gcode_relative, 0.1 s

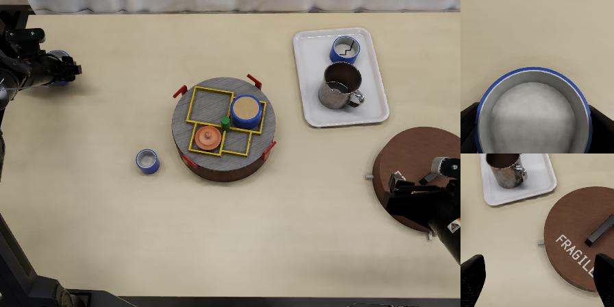R 208 -302 240, 69 -2 -73, -10 -99 -8, 86. L 552 431 30, 64 2 -77, 4 -100 0, 76. Camera 8 -16 849, 37 3 -93, 3 -100 -1

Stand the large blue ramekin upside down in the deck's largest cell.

T1 G91 G1 X10.3 Y18.1 Z2.4 A7.1 B1.9 C-1.6 S99.7
T2 G91 G1 X-8.4 Y-13.6 Z8.1 A-2.4 B0.7 C0.5 S64.7
